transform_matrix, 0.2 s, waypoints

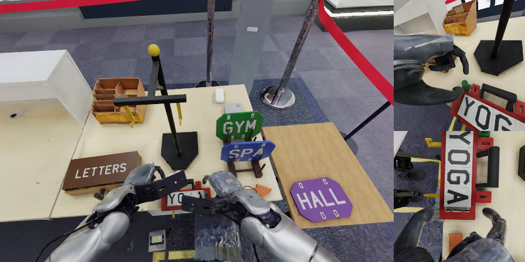R 394 -57 38, 0 32 -95, 100 7 3, 73, tips 72 61 133, 64 158 132, 38 110 68, 21 117 74, -1 120 70. L 427 85 66, 3 -40 -92, -98 -17 4, 32, tips 54 -101 135, 42 -144 136, 17 -115 74, -1 -124 83, -22 -128 77. Camera 227 -36 638, 58 0 -82, -4 -100 -3
right matrix: -0.077 0.997 0.004 0.394 0.945 0.072 0.320 -0.057 0.318 0.028 -0.948 0.038; gripper: 0.073; thumb: 0.072 0.061 0.133; index: 0.064 0.158 0.132; middle: 0.038 0.110 0.068; ring: 0.021 0.117 0.074; little: -0.001 0.120 0.070
left matrix: 0.175 -0.984 0.032 0.427 -0.900 -0.173 -0.400 0.085 0.399 0.042 -0.916 0.066; gripper: 0.032; thumb: 0.054 -0.101 0.135; index: 0.042 -0.144 0.136; middle: 0.017 -0.115 0.074; ring: -0.001 -0.124 0.083; little: -0.022 -0.128 0.077

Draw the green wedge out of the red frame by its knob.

right matrix: -0.075 0.997 0.000 0.391 0.944 0.071 0.322 -0.058 0.321 0.024 -0.947 0.030; gripper: 0.077; thumb: 0.072 0.062 0.133
left matrix: 0.176 -0.984 0.031 0.427 -0.900 -0.174 -0.400 0.085 0.399 0.042 -0.916 0.065; gripper: 0.036; thumb: 0.054 -0.101 0.134
